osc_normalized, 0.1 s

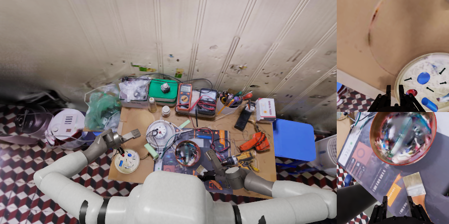R 180 -174 80, 11 46 -88, 48 -80 -36, 39. L 316 310 12, 1 0 -100, -84 -55 0, 15. Camera 49 4 1308, 38 2 -92, 5 -100 0

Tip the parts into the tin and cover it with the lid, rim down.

[0.006, 0.013, 0.008, 0.039, -0.010, -0.024, -0.14, 0.000, 0.000, 0.000, 0.000, 0.000, 0.000, 0.55]
